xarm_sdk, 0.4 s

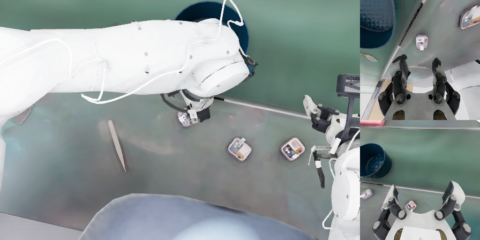R 456 -247 134, 80 12 -59, 13 -99 -2, 120. L 391 38 90, -10 12 -99, -77 -64 0, 60. Camera 181 8 983, 19 4 -98, 21 -98 0
right.set_servo_cartesian([455.8, -246.9, 133.6, -177.8, -53.6, 5.8])
right.set_gripper_position(850)
left.set_servo_cartesian([390.7, 38.0, 90.4, 179.9, 8.8, -50.4])
left.set_gripper_position(421)

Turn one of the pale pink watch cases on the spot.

left.set_servo_cartesian([389.7, 33.7, 72.2, 179.8, 6.4, -50.6])
left.set_gripper_position(407)
